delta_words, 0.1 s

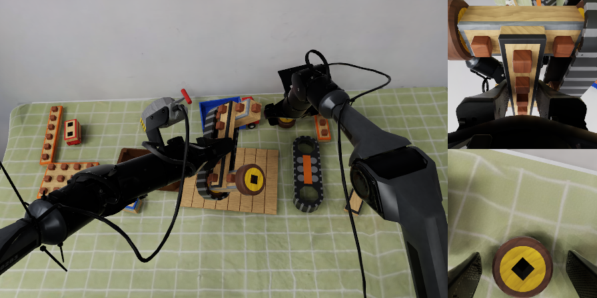R 130 693 539, -8 94 33, 97 0 25, 78. L -31 491 320, 76 36 55, -59 74 33, 31. Camera 711, -4 84 54, 100 5 0

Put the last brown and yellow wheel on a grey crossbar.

R close 4 L right 0 close 13
